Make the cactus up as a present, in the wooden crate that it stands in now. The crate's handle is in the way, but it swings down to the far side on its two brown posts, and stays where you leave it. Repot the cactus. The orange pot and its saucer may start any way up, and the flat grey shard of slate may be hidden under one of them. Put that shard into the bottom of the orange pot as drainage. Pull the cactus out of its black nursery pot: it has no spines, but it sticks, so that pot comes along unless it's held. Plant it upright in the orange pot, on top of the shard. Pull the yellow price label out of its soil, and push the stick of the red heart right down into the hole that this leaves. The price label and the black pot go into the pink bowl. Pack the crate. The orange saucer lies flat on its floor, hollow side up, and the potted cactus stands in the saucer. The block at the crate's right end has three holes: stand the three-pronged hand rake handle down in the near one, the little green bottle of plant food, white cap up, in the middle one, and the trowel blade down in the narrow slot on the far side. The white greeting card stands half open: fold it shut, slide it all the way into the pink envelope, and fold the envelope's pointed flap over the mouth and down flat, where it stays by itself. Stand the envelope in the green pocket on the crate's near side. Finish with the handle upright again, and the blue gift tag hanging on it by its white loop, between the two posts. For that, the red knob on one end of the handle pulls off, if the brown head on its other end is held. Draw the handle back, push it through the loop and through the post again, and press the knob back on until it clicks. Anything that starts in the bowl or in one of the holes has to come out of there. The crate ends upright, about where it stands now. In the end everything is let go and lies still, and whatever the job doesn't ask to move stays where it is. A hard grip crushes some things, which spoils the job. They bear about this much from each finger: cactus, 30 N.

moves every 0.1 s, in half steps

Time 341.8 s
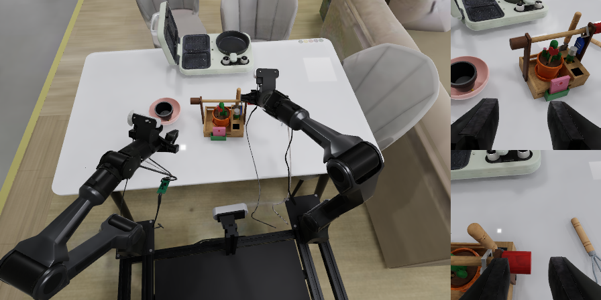C561 R527674403490565575599508506029 L453664364532551580593498464038

R535510488495484514510 L501510508499502508500
R535506492497486516510 L501510510499502508500
R544514509501488512505 L499510510499502510500
R545522525505492510500 L499508510499502508500
R543534545512498503500 L499506508500502506500
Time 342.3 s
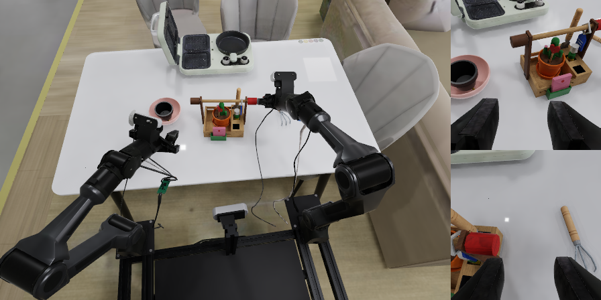C561 R539677400482569570598513513038 L452665365531553579593500463038

R544540559516502497500 L502502506
R544550567518506495500 L500498504
R544558567518504493500 L500494504
R542560563518502493500 L500494502
R540558561518500493500 L502496502
